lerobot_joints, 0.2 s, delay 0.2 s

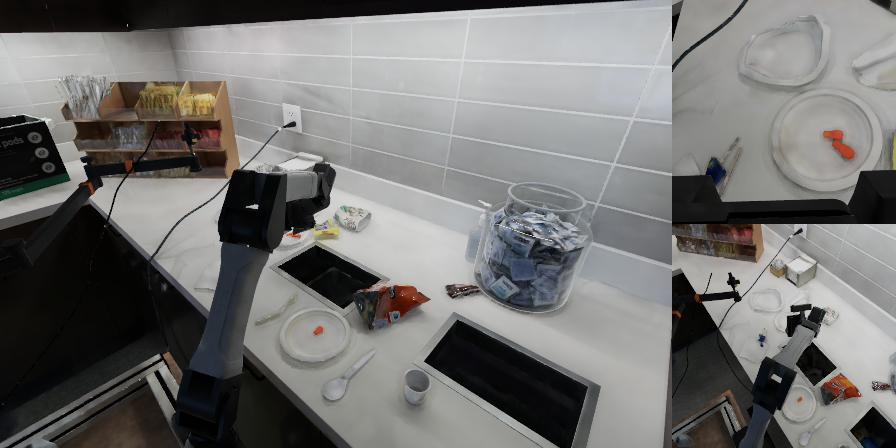R joints 28 132 114 -40 -46 -31, 414 343 78, -2 81 -59, 95 -17 -26, 39. Camera -54 -352 575, 60 63 -49, 72 -69 -2
{"j1.pos": 28.2, "j2.pos": 132.4, "j3.pos": 113.7, "j4.pos": -39.7, "j5.pos": -45.9, "j6.pos": -31.0, "grip.pos": 52}

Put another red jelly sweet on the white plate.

{"j1.pos": 29.6, "j2.pos": 144.2, "j3.pos": 134.2, "j4.pos": -49.8, "j5.pos": -49.1, "j6.pos": -37.0, "grip.pos": 54}
